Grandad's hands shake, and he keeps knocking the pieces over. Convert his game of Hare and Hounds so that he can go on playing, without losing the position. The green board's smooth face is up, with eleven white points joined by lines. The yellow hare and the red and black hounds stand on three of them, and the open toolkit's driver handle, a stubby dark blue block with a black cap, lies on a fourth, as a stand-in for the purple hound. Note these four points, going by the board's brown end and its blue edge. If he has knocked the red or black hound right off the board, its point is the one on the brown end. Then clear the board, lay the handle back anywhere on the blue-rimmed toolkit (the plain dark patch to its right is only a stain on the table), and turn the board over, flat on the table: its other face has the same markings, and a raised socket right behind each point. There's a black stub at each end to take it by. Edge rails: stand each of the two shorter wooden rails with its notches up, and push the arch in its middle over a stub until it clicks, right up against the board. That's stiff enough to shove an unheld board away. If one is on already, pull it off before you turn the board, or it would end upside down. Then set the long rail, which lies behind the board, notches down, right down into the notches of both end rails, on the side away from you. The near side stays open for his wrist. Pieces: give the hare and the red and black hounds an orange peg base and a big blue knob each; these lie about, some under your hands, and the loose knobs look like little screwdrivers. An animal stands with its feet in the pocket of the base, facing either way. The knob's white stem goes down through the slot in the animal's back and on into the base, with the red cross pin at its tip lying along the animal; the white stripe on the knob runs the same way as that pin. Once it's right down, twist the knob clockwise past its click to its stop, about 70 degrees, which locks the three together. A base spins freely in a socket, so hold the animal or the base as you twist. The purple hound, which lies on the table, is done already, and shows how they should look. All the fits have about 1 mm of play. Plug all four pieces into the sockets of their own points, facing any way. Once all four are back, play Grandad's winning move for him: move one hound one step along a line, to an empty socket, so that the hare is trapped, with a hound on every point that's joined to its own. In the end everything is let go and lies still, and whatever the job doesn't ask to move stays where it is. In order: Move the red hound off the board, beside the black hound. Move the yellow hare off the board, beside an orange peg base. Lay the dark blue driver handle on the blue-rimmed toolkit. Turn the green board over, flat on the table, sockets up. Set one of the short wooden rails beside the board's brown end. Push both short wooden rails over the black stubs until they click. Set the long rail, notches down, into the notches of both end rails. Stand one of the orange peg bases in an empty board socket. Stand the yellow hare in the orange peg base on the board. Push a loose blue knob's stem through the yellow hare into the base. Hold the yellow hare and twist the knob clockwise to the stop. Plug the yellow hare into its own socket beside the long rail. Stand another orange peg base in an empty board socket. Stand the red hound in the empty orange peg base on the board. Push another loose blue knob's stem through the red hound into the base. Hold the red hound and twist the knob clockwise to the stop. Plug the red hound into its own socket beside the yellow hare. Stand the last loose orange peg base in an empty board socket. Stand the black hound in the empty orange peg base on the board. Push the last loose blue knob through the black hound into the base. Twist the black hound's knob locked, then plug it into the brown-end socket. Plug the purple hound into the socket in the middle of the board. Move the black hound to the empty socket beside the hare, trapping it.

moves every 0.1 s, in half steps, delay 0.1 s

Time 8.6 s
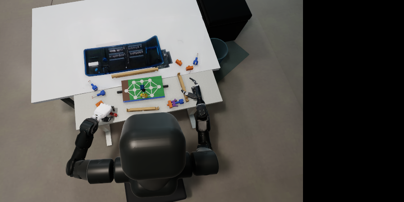C571 R557771372417506556554485583086e577770266 L439778326534594503527487595034e400759246

R476460494512492477500
R459462489519486461500
R447474484519482455500
R447480484521480455500
R447488484521480453500e506498504
